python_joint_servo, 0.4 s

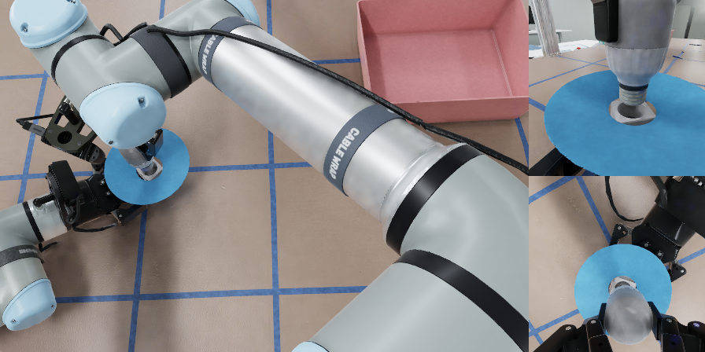R joints 129 -44 58 -104 -91 -116, 536 223 124, 0 0 -100, 43 90 0, 50. L joints -61 -138 -136 8 15 -274, 534 222 21, 48 -84 -26, -87 -50 0, 48. Camera 179 -15 798, 40 3 -91, -2 -100 -4
right.servo_j([2.245, -0.764, 1.005, -1.811, -1.586, -2.022])
right.gripper.move(0.050)
left.servo_j([-1.068, -2.402, -2.368, 0.133, 0.254, -4.782])
left.gripper.move(0.048)

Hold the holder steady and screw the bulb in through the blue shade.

right.servo_j([2.244, -0.755, 1.026, -1.842, -1.586, -2.022])
right.gripper.move(0.009)
left.gripper.move(0.008)
